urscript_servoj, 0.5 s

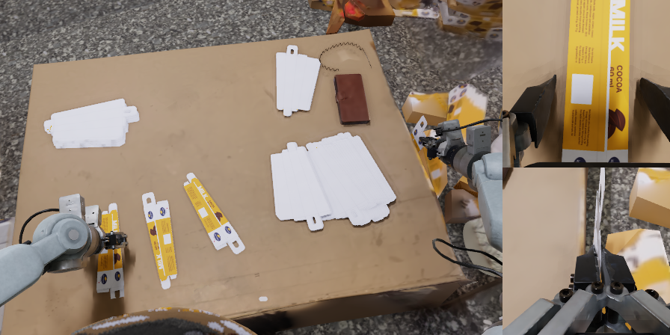R joints -20 40 -24 29 60 -8 -29, 627 -606 28, 73 7 -68, 6 -100 -3, 3. L joints 0 -37 66 -91 -119 26 -44, 467 267 9, 24 0 -97, 1 -100 1, 70. Camera 103 -36 1051, 45 -7 -89, -16 -99 0
servoj([-0.3475, 0.7041, -0.4162, 0.5054, 1.0470, -0.1314, -0.5017]) # right
rq_move(246) # right
servoj([0.0009, -0.6388, 1.1542, -1.5959, -2.0816, 0.4504, -0.7642]) # left
rq_move(62) # left

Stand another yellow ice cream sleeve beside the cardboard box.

servoj([-0.3462, 0.7080, -0.4151, 0.4994, 1.0436, -0.1300, -0.5029]) # right
rq_move(162) # right
servoj([-0.0010, -0.6422, 1.1559, -1.5944, -2.0829, 0.4494, -0.7655]) # left
rq_move(176) # left
